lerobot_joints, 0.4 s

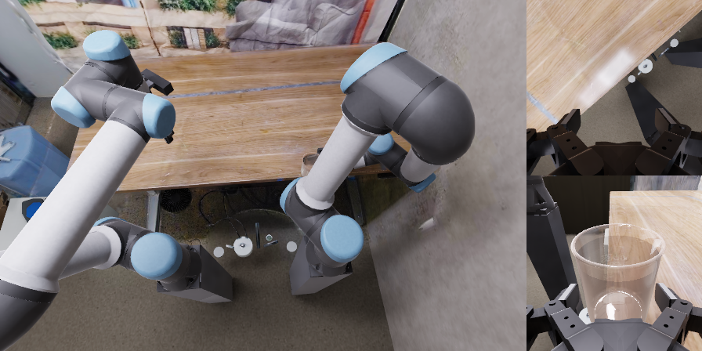R joints -236 -70 136 -92 -57 -165, 314 -240 32, 3 93 -37, 100 -3 0, 85. L joints -205 -116 116 -90 -91 17, 332 240 307, -2 -1 -100, -67 -75 2, 85. Camera -170 -38 954, 46 -2 -89, -9 -100 -2
{"right_j1.pos": -236.5, "right_j2.pos": -69.9, "right_j3.pos": 135.5, "right_j4.pos": -92.2, "right_j5.pos": -57.5, "right_j6.pos": -165.0, "right_grip.pos": 100, "left_j1.pos": -204.8, "left_j2.pos": -115.7, "left_j3.pos": 115.9, "left_j4.pos": -89.5, "left_j5.pos": -91.0, "left_j6.pos": 16.9, "left_grip.pos": 100}

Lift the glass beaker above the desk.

{"right_j1.pos": -236.2, "right_j2.pos": -69.8, "right_j3.pos": 135.8, "right_j4.pos": -92.5, "right_j5.pos": -57.2, "right_j6.pos": -164.9, "right_grip.pos": 32, "left_j1.pos": -204.8, "left_j2.pos": -115.7, "left_j3.pos": 115.9, "left_j4.pos": -89.5, "left_j5.pos": -91.0, "left_j6.pos": 16.9, "left_grip.pos": 100}
